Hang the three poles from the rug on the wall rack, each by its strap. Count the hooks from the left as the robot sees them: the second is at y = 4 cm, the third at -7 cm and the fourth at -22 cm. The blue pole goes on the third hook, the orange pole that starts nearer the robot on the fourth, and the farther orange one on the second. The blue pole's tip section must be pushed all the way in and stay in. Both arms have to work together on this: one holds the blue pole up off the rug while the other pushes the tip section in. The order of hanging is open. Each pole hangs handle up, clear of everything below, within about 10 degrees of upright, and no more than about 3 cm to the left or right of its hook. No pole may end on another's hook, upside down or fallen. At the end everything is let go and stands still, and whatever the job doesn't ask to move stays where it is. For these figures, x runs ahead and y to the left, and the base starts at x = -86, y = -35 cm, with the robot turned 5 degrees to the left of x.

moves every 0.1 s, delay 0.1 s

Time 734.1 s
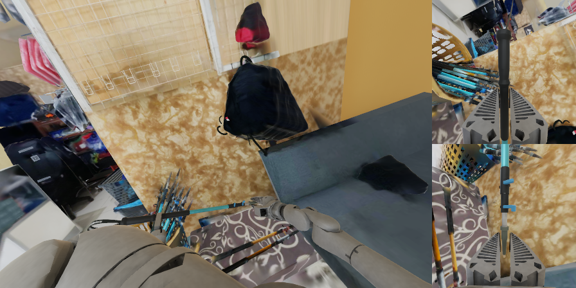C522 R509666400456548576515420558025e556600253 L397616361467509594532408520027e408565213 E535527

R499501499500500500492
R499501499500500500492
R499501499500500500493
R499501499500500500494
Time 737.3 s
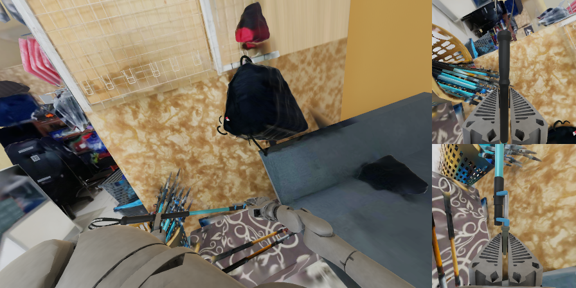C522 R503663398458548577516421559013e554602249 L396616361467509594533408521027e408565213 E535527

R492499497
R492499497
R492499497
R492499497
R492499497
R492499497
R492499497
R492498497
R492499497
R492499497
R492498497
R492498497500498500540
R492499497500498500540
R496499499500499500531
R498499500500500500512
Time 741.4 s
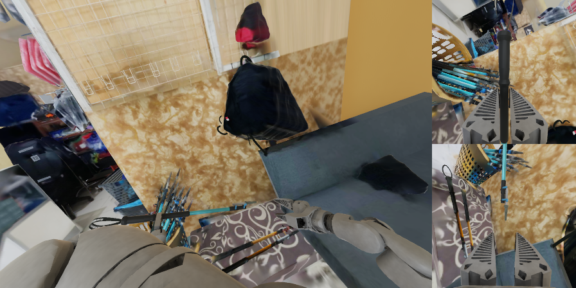C522 R534652372456548576515420558059e565611223 L397615361467509594533408520027e407564214 E535527

L499494522499505504490e487498511
L501491532498508505490e481499517
L501484542498510507490e477497523
L503477550498511509490e474497529
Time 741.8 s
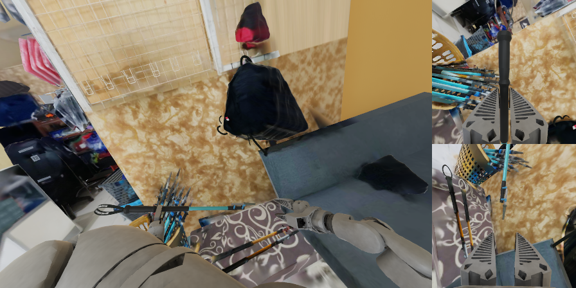C522 R534652372456548576515420558059e565611223 L395611371474508596541411519027e401563219 E535527

L505469557499511511490e472496535
L508458562499511512490e472494539
L510446564500511513490e473491541
L514435563501510515490e476488543
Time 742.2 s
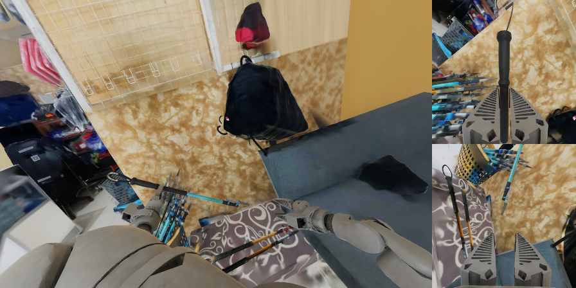C522 R534652372456548576515420558059e565611223 L395595394487506599558419513027e391560232 E535527

L517425560502509515490e479486544
L521415554504508515490e482484544
L523409546505506515490e486483542
L524405537506504513490e489483540
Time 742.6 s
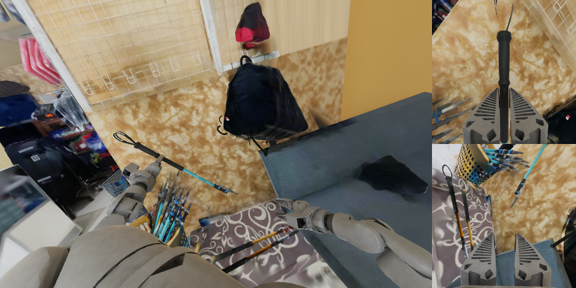C522 R534652372456548576515420558059e565611223 L400561417497500600575434502027e382554249 E535527

L526403528507503512490e492483536
L526406518507502511490e495484532
L524414510507502509490e497485528
L521424503506501507490e498486523
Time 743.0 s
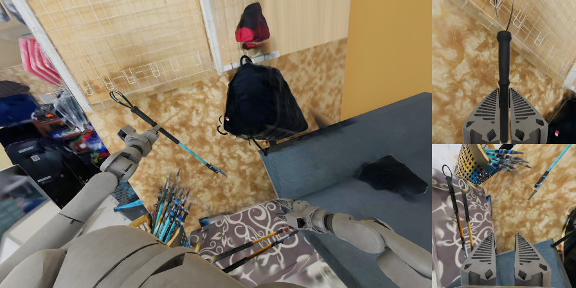C522 R534652372456548576515420558059e565611223 L409521427501489599585448494027e379547263 E535527

L516438499505500506490e499489518
L513455498504500504490e500492513
L506474498e500496508
L501490499e500499503
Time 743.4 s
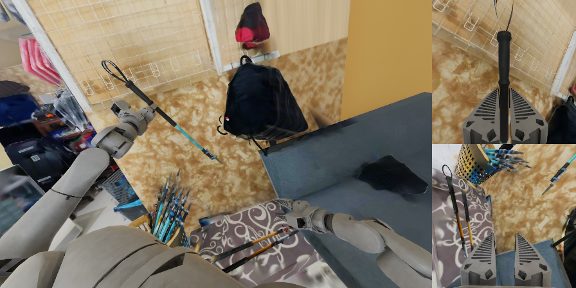C522 R534652372456548576515420558059e565611223 L416498427502482598589455490027e379543269 E535527

L498498500
L497500501
L497500501
L498500500
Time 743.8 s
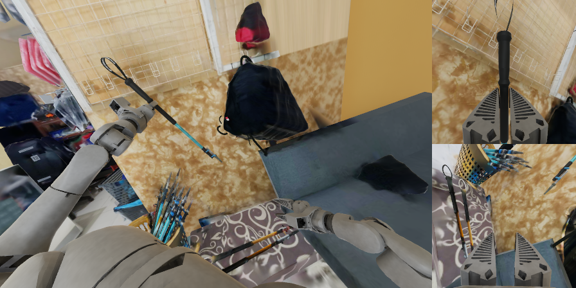C522 R534652372456548576515420558059e565611223 L416496427502482598589456490027e379543270 E535527

L498500500
L498500500
L498500500
L498500500
L498500500
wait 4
L498501505500501501490
L497501511
L497502514
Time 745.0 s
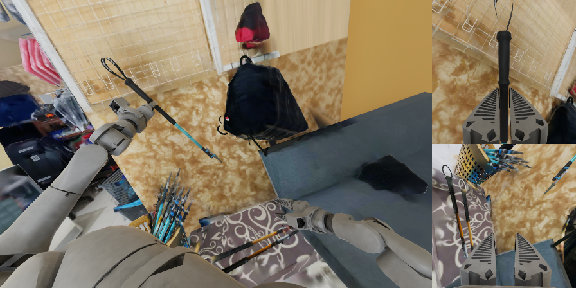C522 R534652372456548576515420558059e565611223 L415496428503482598589456490027e379543271 E535527

L498502515
L497500515500501501490
L498501514
L498503514
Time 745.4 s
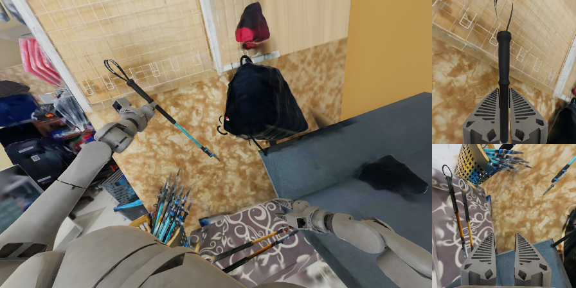C522 R534652372456548576515420558059e565611223 L413497434504483598589456489027e379541275 E535527

L499502513
L497500513500501502490
L496501513
L494503513500501503490
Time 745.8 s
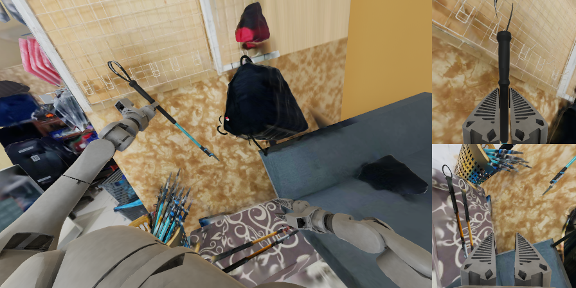C522 R534652372456548576515420558059e565611223 L412497440505483598590457488027e380539279 E535527

L495504514499501503490
L495504514
L496502513500500503490
L496503513500501503490
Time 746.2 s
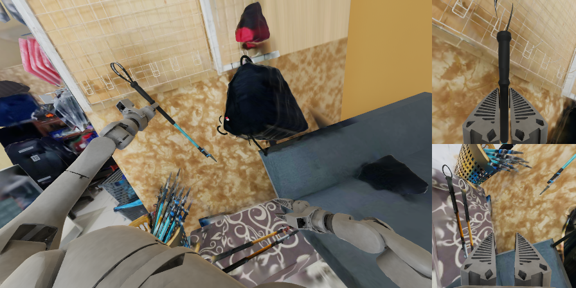C522 R534652372456548576515420558059e565611223 L409498444506484598591460488027e381537281 E535527

L497504511
L494506508499500504490
L492507506499500506490
L489508505499501507490
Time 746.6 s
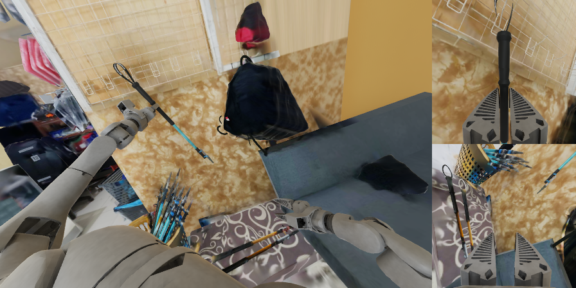C522 R534652372456548576515420558059e565611223 L407499448507484599592464487027e381535283 E535527

L488509505498501507490
L487510505498500506490
L491508504499500505490
L492508501499500505490
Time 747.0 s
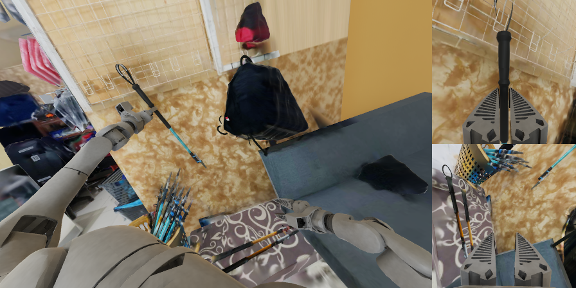C522 R534652372456548576515420558059e565611223 L402502450509487599595472487027e381534283 E535527

L490508499499501506490
L487510499498501507490
L486511499498500507490
L488511499498500506490
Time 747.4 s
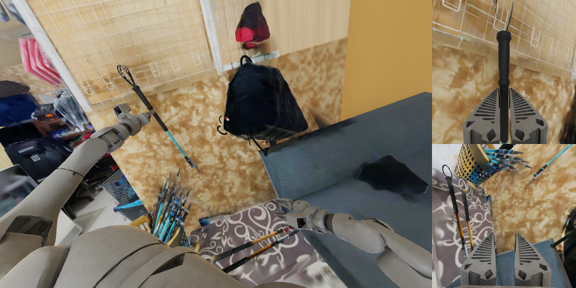C522 R534652372456548576515420558059e565611223 L398505450511489599597480486027e381533282 E535527

L488510499498500505490
L491508499499500504490
L493507499499500504490
L493507498499500504490
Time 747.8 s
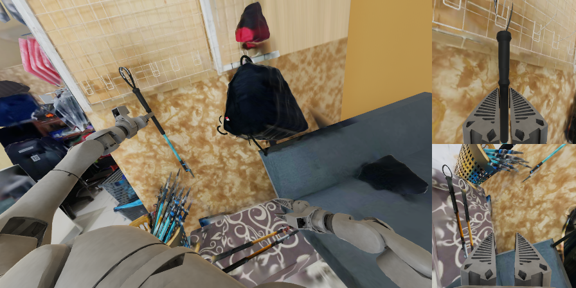C522 R534652372456548576515420558059e565611223 L395508450512492599598486487027e380532281 E535527

L492507498499500503490
L492507499499500503490
L493506499499500503490
L494506499499500503490
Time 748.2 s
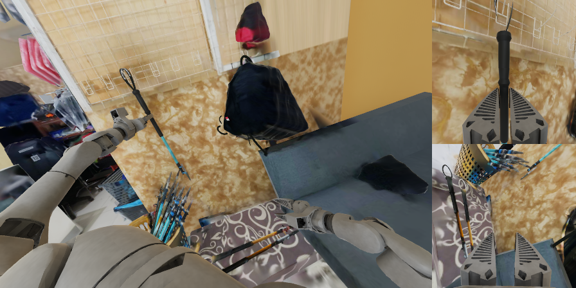C522 R534652372456548576515420558059e565611223 L392510449513493599599490486027e380531280 E535527

L494505499
L495505499500500503490
L495504499
L495504499500500502490
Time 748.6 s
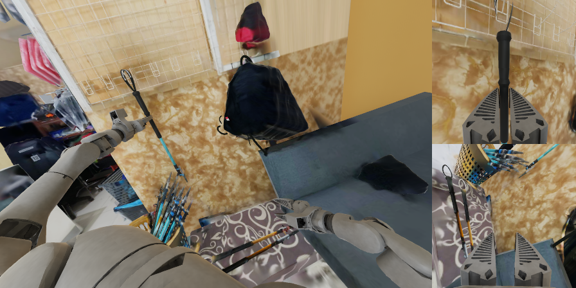C522 R534652372456548576515420558059e565611223 L390511449513494599599493486027e380531279 E535527

L496503499
L497503499499500502490
L497503499
L497503500
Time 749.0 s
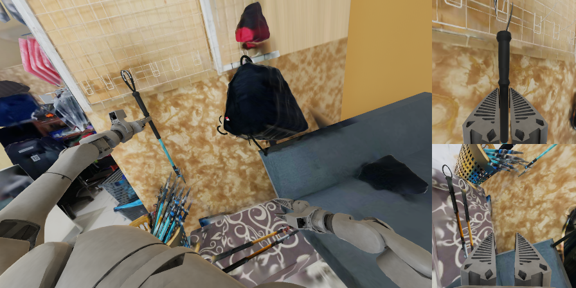C522 R534652372456548576515420558059e565611223 L389512449514495599599495486027e380531279 E535527

L497504500
L497504500500500502490
L497504499
L497502499
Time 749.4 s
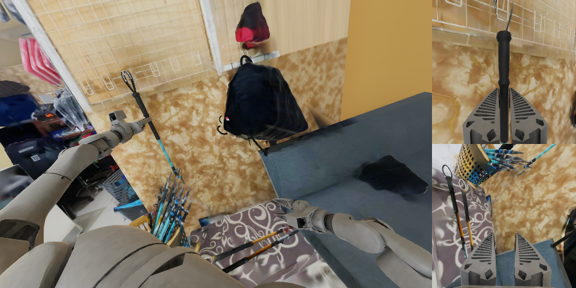C522 R534652372456548576515420558059e565611223 L388513449514495599599496486027e380530279 E535527

L497502499499500502490
L497503500
L497504500
L498504500
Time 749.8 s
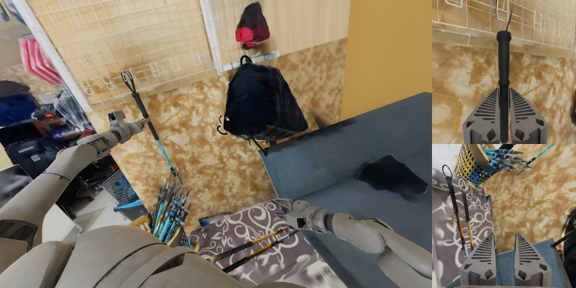C522 R534652372456548576515420558059e565611223 L387513448514496599599498486027e380530279 E535527

L497504500500499502490
L497503500
L499502499
hold
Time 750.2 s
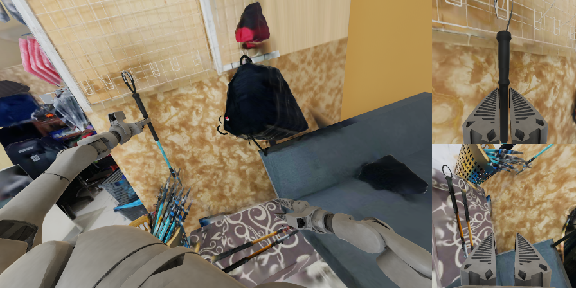C522 R534652372456548576515420558059e565611223 L387514448513496599599499486027e380530279 E535527

hold
hold
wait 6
L499500500500500500533
L499500500500500500533
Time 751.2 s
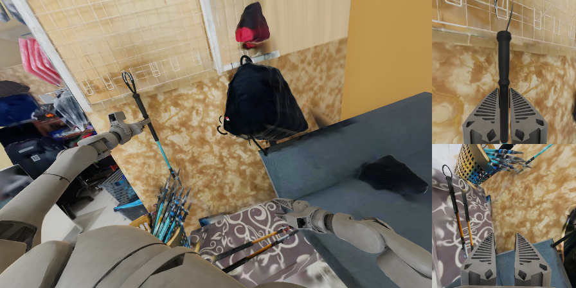C522 R534652372456548576515420558059e565611223 L387514448513496599599499487028e380530278 E535527

L500500500500500500529
L500501500500500500506
hold
hold
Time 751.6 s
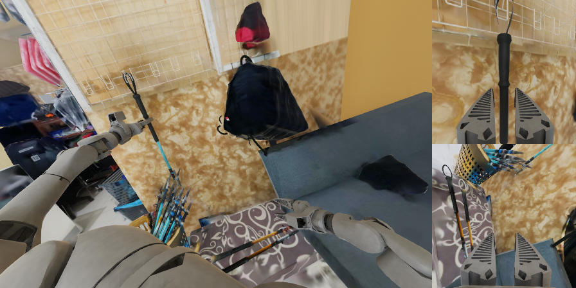C522 R534652372456548576515420558059e565611223 L387514448513496599599499487058e380530278 E535527

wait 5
L500505499499501499500e500501499
L499520494498502496500e498504493
L498541486496502492500e497509484
L497557476495503488500e496514475
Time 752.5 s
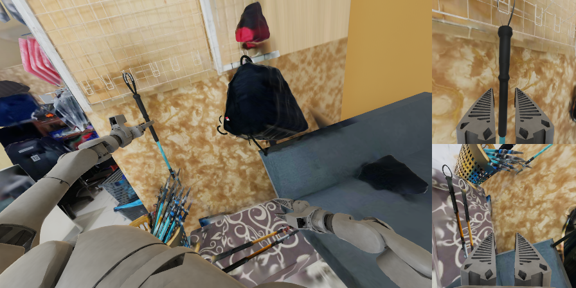C522 R534652372456548576515420558059e565611223 L387521447515498599599495485058e379532276 E535527

L496571467494503483500e496519468
L494580457493502477500e498524461
L495583448494500472500e501527455
L494582441495497468500e506530450
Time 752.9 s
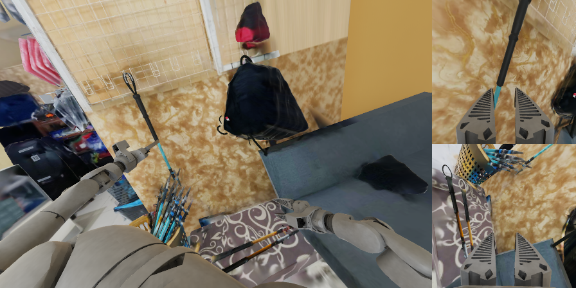C522 R535652372456548576515420558059e565611223 L388553432520503598592466483058e379540263 E535527

L493578435497493464500e511532446
L491572432498489460500e518532444
L489565431499485458500e524532444
L489559431500482458500e530530446
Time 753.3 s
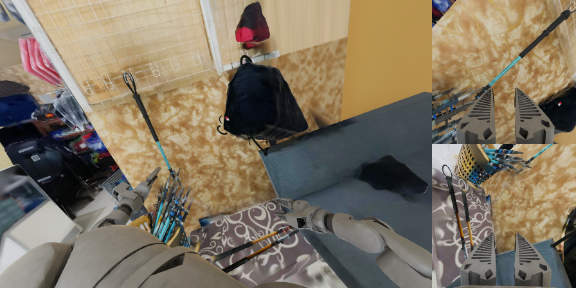C522 R535652372456548576515420558059e565611223 L387588406511501599562422494058e384553243 E535527

L490555433501480459500e535528449
L490551437501478462500e538525455
L493546442501478465500e539521461
L497540448500479470500e537516467
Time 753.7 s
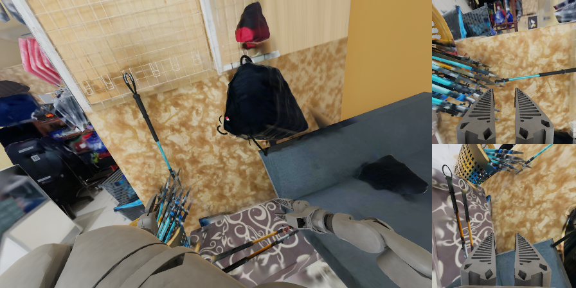C522 R535652372456548576515420558059e565611223 L386612380483503599508400504058e397564224 E535527

L499533458500482476500e533512475
L500524469500486482500e525509482
L500514481500492489500e516504490
L498504492500497496500e506501495
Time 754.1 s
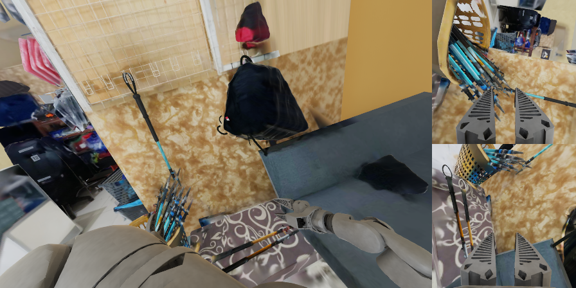C522 R535652372456548576515420558059e565611223 L387625365464512593476403503058e409569215 E535527

L498501498
hold
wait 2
L502511500499499499500e501504502
L510541502493499496500e503516509
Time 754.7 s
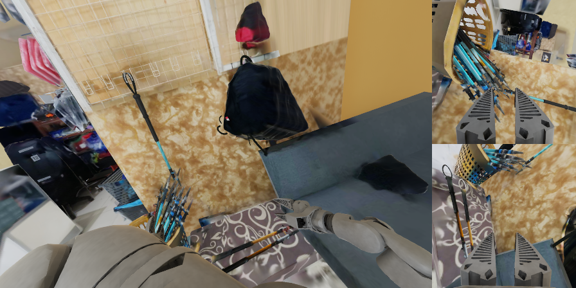C522 R535652372456548576515420558059e565611223 L387626363463513592473404503058e411570215 E535527

L524579504486500493500e505529518
L542610504480501491500e508541530
L561629503475503490500e512550541
L578634500472505490500e517553552
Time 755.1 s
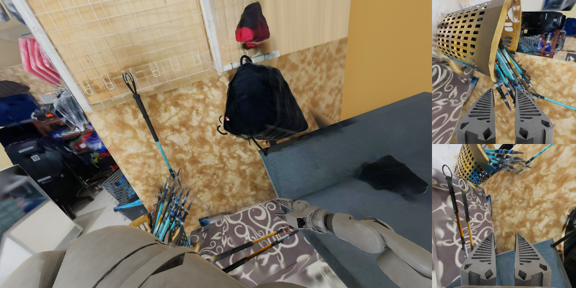C522 R535652372456548576515420558059e565611223 L401664363467539586463411526058e414582223 E535527

L589628496470506492500e521553561
L589613493470508496500e526548568
L579592493473509500500e529540572
L562570494476508504500e530531572
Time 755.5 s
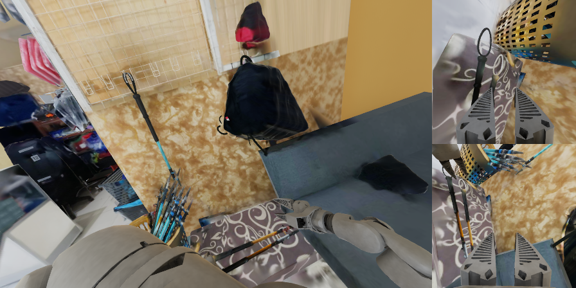C522 R535652372456548576515420558059e565611223 L437716357480576562460436566058e422601246 E535527

L541547499479506507500e530522569
L522528505483504509500e527513563
L507514510488502509500e523506552
L498504512493501508500e517502539
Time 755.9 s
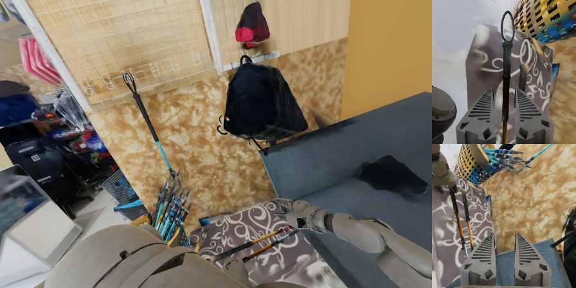C522 R535652372456548576515420558059e565611223 L454736352477590538471456585058e433610271 E535527

L496499510496500505500e509500524
L496498507e503500510
L497498504
L498499501
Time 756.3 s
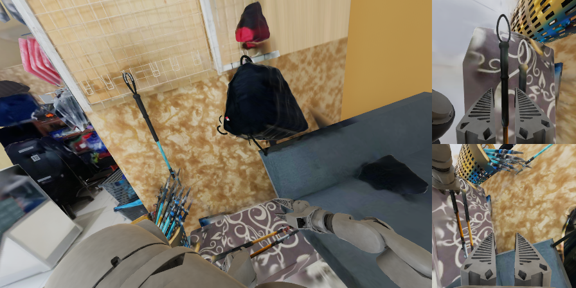C522 R535652372456548576515420558059e565611223 L453737355472590533474460588058e438610281 E535527

L498499500
L498499501
L498499501
L498499500
L498499500
L498499501
L498499501
L498500500
L498500500
L498499501
L498499501
L498499501
L496505503501500500495
L494510504501500500495
L496513502
L496513504
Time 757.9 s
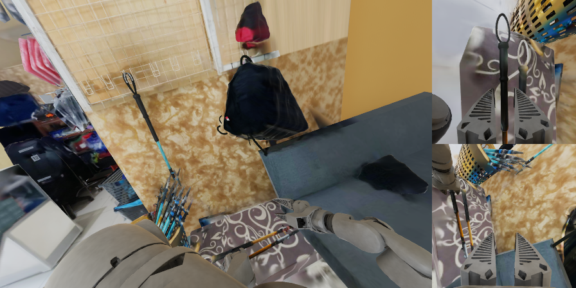C522 R535652372456548576515420558059e565611223 L451739356472590534474459588053e438610281 E535527

L497511504
L498511504500500500494
L498512504500500500494
L498511504
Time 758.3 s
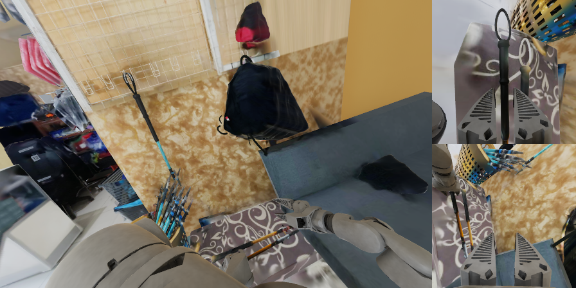C522 R535652372456548576515420558059e565611223 L449744357472590534474459588049e440610284 E535527

L500506503
L500505502500500500493
L499507503500500500493
L499507502500500500488
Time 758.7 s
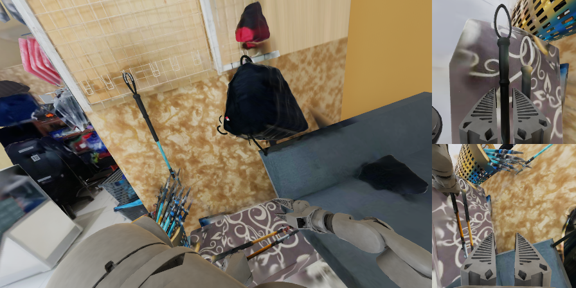C522 R535652372456548576515420558059e565611223 L449747358472590534475459588042e442610286 E535527

L499504503500500500491
L499502505501500500487
L499502505501500500491
L499502504500500500472
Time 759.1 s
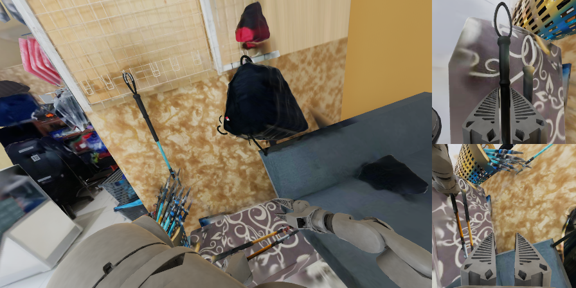C522 R534652372456548576515420558059e565611223 L449749359472590533474459588026e443610287 E535527

L499502502500500500475 B502500494
L498500500500500500476 B502500494
L498499500500500500476
hold
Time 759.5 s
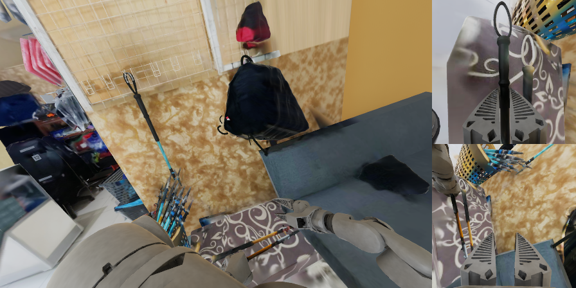C522 R535652372456548576515420558059e565611223 L449749359472590534474459588024e443610287 E535527

L498494500
L497488500500500501490
L496491500
L497491499500500502490
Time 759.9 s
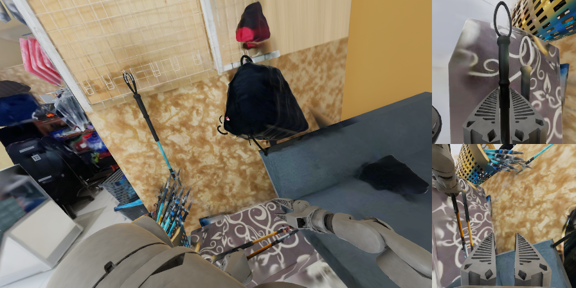C522 R535652372456548576515420558059e565611223 L449746359472590533474459588024e442610286 E535527

L498488499
L498485501500500502490
L497490500
L498497500
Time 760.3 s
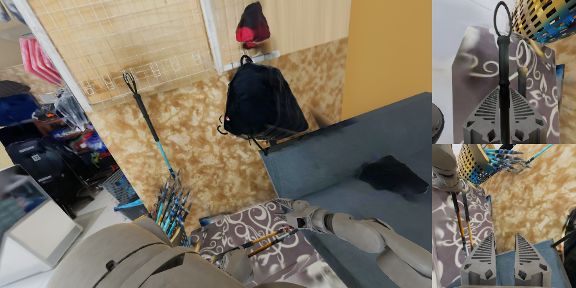C522 R535652372456548576515420558059e565611223 L449742359470590533475459588024e440610285 E535527

L498500500
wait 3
L487496498500500501490e491499497
L461487491499500504490e473495489
L443479483498500505490e459490482
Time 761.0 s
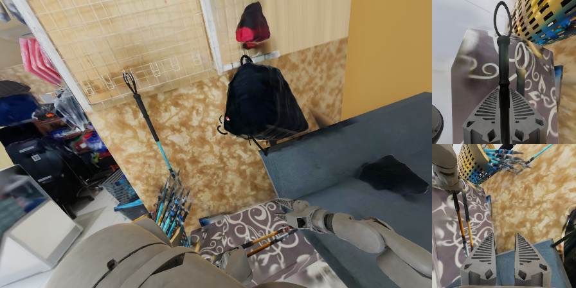C522 R535652372456548576515420558059e565611223 L445740359469589533476459588024e437609284 E535527

L450480485499500504490e464490484
L474490491e482494492
L492498496
L499500498
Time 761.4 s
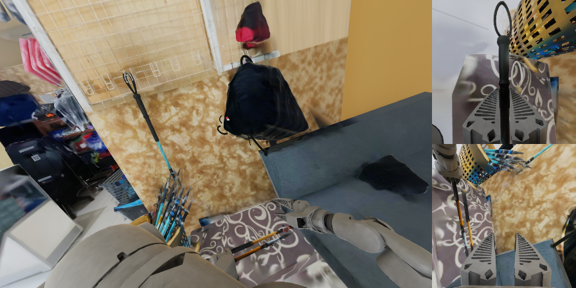C522 R535652372456548576515420558059e565611223 L431734355465588532478459588024e426607279 E535527

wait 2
L498498499e500500499
L495490500502501502490e496500491
L489478502506502504490e493499480
L483467499509501505490e488497469
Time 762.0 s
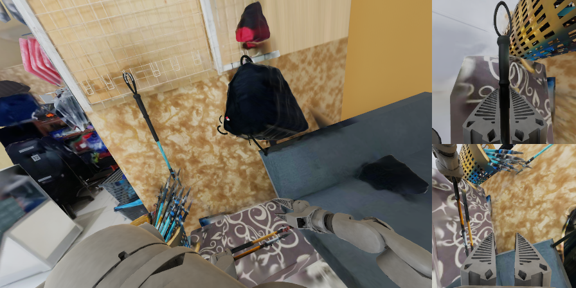C522 R535652372456548576515420558059e565611223 L429731356464586535480456587024e425606277 E535527

L475454498512501506490e484494460
L467438499515501508490e481489453
L458423497516499510490e480485449
L450408495518498512490e481480447
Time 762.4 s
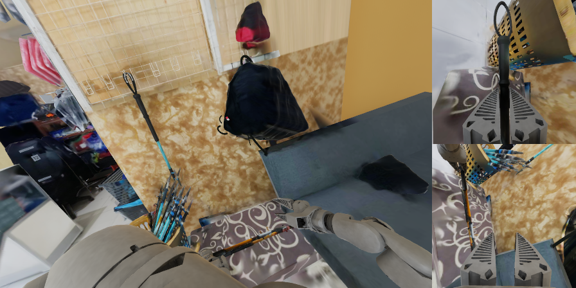C522 R535652372456548576515420558059e565611223 L418707359456573552487437577024e419603261 E535527

L446394492519497513490e480474447
L443384488519496515490e481470448
L444377485519496516490e484467452
L451378481518496515490e486465456
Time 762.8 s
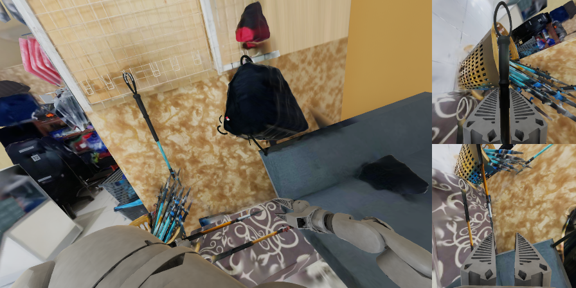C522 R535652372456548576515420558059e565611223 L396661358441544568501416555024e412593242 E535527

L459385480516496514490e488466463
L468400481513497513490e491471471
L478424484510498510490e494476478
L487455489506498506490e497486487
